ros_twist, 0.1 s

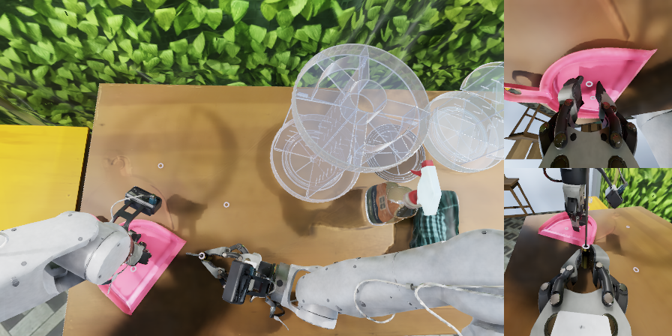R 298 57 60, 31 94 -16, 95 -30 6, 14. L 316 214 14, 0 -1 -100, -42 -91 1, 21. Camera 299 7 720, 29 -7 -96, -1 -100 7

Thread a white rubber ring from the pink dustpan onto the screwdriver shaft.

right_twist: {linear: {x: 0.000, y: 0.000, z: 0.000}, angular: {x: 0.00, y: 0.00, z: 0.00}}
right_gripper: {position: 0.000}
left_twist: {linear: {x: 0.000, y: -0.003, z: -0.003}, angular: {x: -0.03, y: 0.00, z: -0.01}}
left_gripper: {position: 0.007}
